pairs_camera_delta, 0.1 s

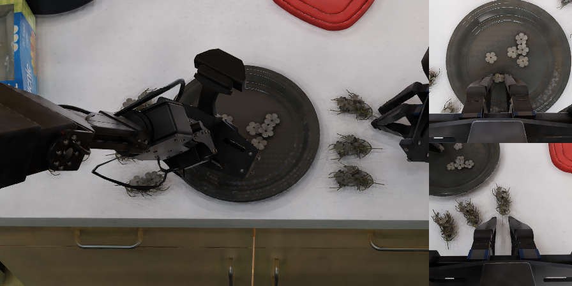R 241 -38 962, -61 1 79, 50 -76 40, 21. L 8 -5 948, 29 -3 96, 85 47 -24, 19. Camera 852, -4 -48 -88

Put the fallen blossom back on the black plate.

R: position x=+0 y=+0 z=+0 grip=-1 | L: grip=-7
